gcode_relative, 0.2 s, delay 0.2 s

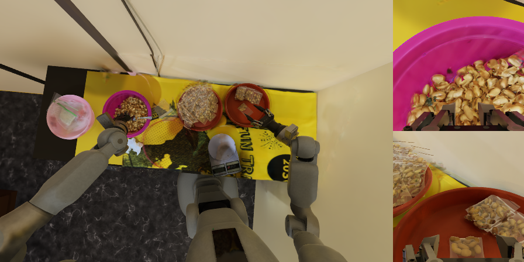R 498 -253 64, 72 49 -50, 56 -83 0, 66. L 568 417 48, 55 21 -81, 35 -94 -1, 26. Camera 372 47 834, 6 -1 -100, -12 -99 0

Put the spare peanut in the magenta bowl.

T1 G91 G1 X0.0 Y0.0 Z0.0 A0.0 B0.0 C0.0 S65.7
T2 G91 G1 X-0.7 Y-1.0 Z7.8 A-0.1 B-0.1 C-0.1 S27.5
